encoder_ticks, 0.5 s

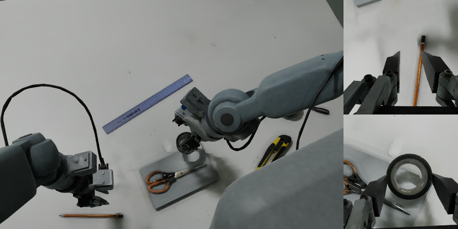R joints -15 62 -70 84 97 -23 42, 414 -37 75, 30 15 -94, 43 -90 -1, 57. L joints -3 -44 90 -75 -17 -3 38, 365 219 83, -12 -32 -94, -94 34 0, 27. Camera 2 215 1124, 42 -21 -88, -44 -90 0
1876,2752,1254,3009,3156,1783,2521,57,2019,1545,3068,1197,1854,2010,2478,27

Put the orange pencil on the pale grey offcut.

1858,2797,1256,2994,3157,1801,2555,45,2032,1558,3073,1273,1897,1897,2489,23
